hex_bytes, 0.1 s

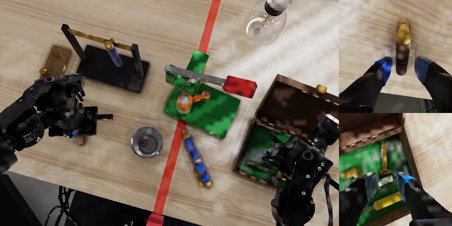R 286 781 75, 35 93 10, 72 -20 -66, 23. L -196 803 137, 1 99 -16, 100 0 5, 29. Camera 818, 0 98 22, 100 0 0

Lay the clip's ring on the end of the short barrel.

7F77FC828800800800BFE800800800800800800ADC
